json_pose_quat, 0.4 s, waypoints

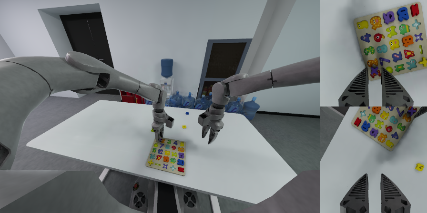R 198 -267 86, 0 0 -100, 94 34 0, 44. L 260 33 26, 0 -1 -100, -89 46 0, 45. Base. Camera -238 26 581, 87 0 -50, 0 -100 -1
{"right": {"position": [0.198, -0.267, 0.086], "rotation": [0.002, -0.575, -0.818, -0.001], "gripper": 0.044}, "left": {"position": [0.260, 0.033, 0.026], "rotation": [0.002, 0.518, -0.855, 0.002], "gripper": 0.045}, "base": [0.000, 0.000, 0.000]}

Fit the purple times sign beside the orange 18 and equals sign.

{"right": {"gripper": 0.045}, "left": {"position": [0.261, 0.035, 0.025], "rotation": [0.001, 0.519, -0.855, 0.003], "gripper": 0.044}}
